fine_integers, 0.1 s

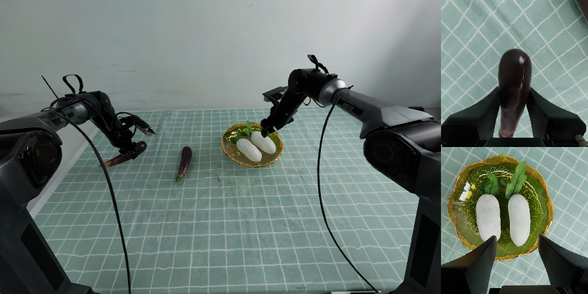R 486 -153 134, 27 15 -95, 54 -84 3, 62. L 430 360 88, 10 1 -99, -65 -76 -7, 37. Camera 6 28 539, 70 1 -71, -1 -100 -2
48635,-15286,13388,-29152,-8678,-4706,6156,43030,35994,8755,-28997,10808,-1475,3666

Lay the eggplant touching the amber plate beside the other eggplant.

48657,-15267,13402,-29148,-8680,-4714,6232,43872,32964,9203,-29926,7442,-1685,0
